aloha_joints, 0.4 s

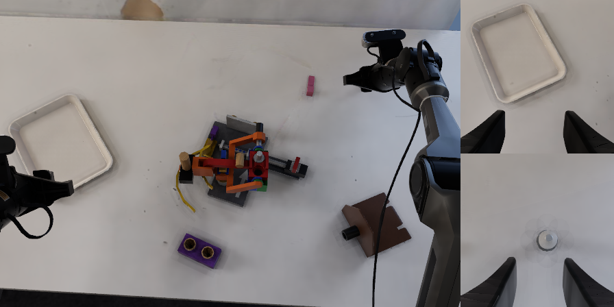R joints -7 136 -113 10 44 -17, 579 -287 69, 47 9 -88, 16 -99 -2, 35. L joints 7 49 -46 -1 54 0, 228 331 248, 58 12 -80, 17 -99 -3, 47. Camera -1 -14 873, 43 4 -90, 6 -100 -2
[0.121, 0.850, -0.799, -0.017, 0.942, -0.005, 0.47, -0.125, 2.382, -1.964, 0.167, 0.768, -0.292, 0.35]

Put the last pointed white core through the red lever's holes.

[0.121, 0.850, -0.799, -0.017, 0.942, -0.005, 0.46, -0.128, 2.373, -1.966, 0.156, 0.751, -0.284, 0.36]
